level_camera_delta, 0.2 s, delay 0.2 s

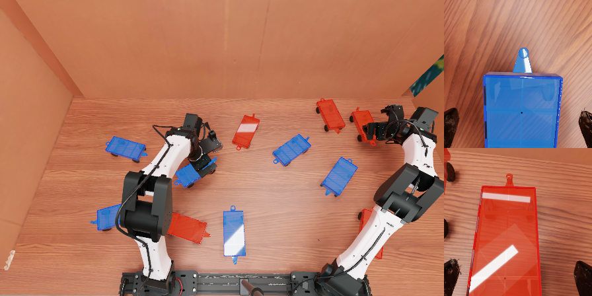R 613 811 536, -3 71 71, 100 -4 8, 97. L -87 819 392, 21 96 16, 57 1 -82, 97. Camera 890, -2 88 48, 100 2 0

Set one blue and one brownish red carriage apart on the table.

R492535494497500503501 L499525495497501501500
